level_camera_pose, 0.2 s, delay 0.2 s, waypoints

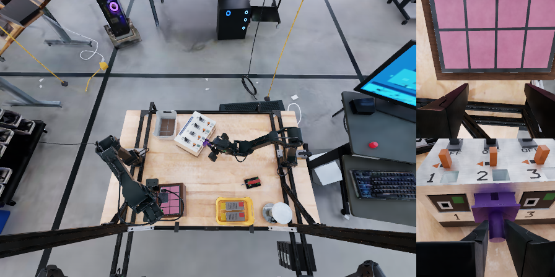R 16 983 389, -71 57 42, 51 0 86, 16. L -250 881 60, 1 100 1, 8 1 -100, 58. Camera 1054, 0 91 40, 100 0 0
R504746347429557542551500586016 L437720265501600501508501400058

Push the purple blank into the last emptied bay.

R501746349429556542550500586001 L437720265500600501507501400059
